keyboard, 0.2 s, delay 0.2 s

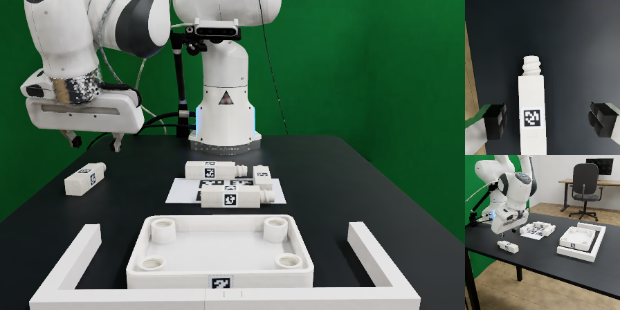R -259 192 748, 3 92 39, 99 2 -12, 66. Camera 279, 0 28 96, 100 -1 0

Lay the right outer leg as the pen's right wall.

> d1 f2
